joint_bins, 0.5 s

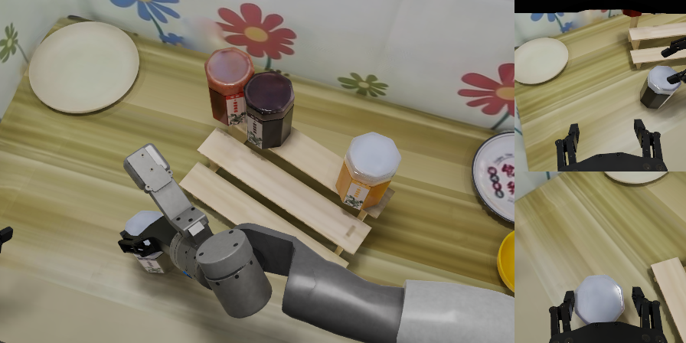R joints 58 3 -95 -90 89 30 -36, 333 246 144, 31 64 -71, 84 -54 -12, 72. L joints 45 19 -60 -118 -15 27 -69, 259 439 212, 76 -32 -57, -39 -92 0, 72. Camera 129 23 906, 39 11 -91, 28 -96 0

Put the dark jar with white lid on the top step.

126 127 126 129 126 126 129 255 128 128 128 128 128 128 128 255
